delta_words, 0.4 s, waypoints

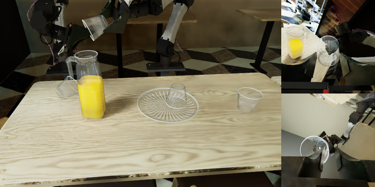R -203 242 861, 95 30 -4, -8 39 92, 32. L -150 195 844, -81 1 -58, -52 -47 72, 70. Camera 500, 0 53 85, 100 0 0

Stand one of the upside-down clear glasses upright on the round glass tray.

R right 1 up 1 near 7 tipnear 2 cw 1 close 32 L close 41
